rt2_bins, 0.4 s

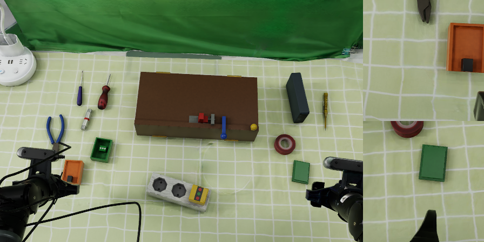R 269 -314 141, 47 -1 -88, -3 -100 -1, 64. L 250 326 111, 41 1 -91, 1 -100 0, 0. Camera 11 9 1027, 42 3 -91, 7 -100 0

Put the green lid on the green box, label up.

0 145 138 104 129 149 120 89 127 130 149 128 113 128 255
